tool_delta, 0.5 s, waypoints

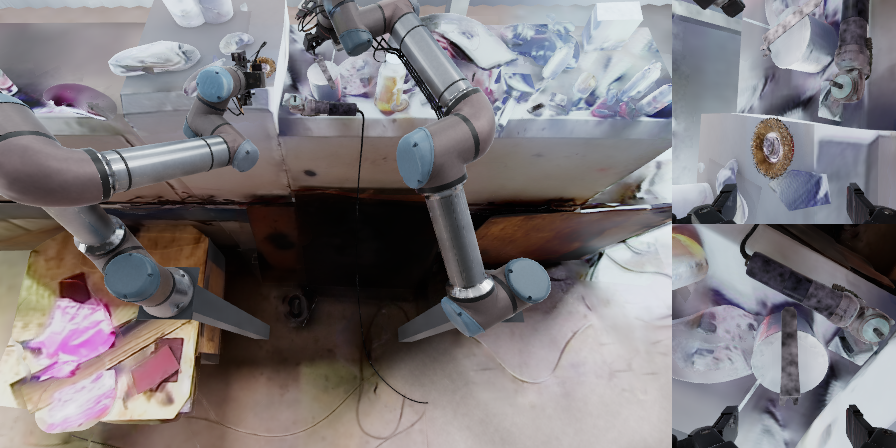R -35 843 962, -12 92 36, -90 5 -43, 85. L -271 845 833, 5 68 74, 3 74 -68, 88. Camera 1087, 0 93 37, 100 0 0

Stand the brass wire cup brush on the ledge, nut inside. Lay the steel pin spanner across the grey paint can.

R500501486500500500502 L500500500500500500501
